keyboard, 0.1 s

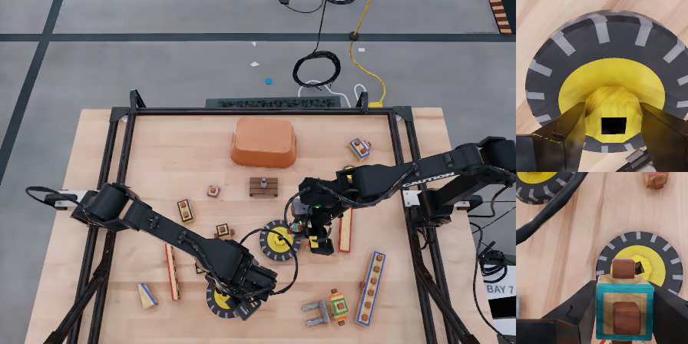R 87 880 230, -53 82 -21, -10 19 98, 31. L -88 941 88, -7 98 -20, 67 -10 -73, 34. Camera 1021, -1 91 41, 100 1 0

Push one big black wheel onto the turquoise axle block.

R> a5 r2 x31 L> d3 r11 w14 i1 e3 l8 x34
